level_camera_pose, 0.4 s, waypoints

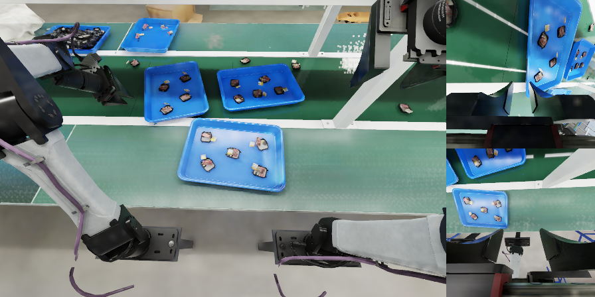R 286 210 263, 1 88 48, 100 2 -6, 87. L -361 453 473, 34 76 56, 82 -52 22, 37. Camera 525, -1 87 49, 100 1 0
R572553316501588548600502494087 L410613368534576556582448522037

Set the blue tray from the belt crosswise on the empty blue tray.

L412613375538572558580443519038
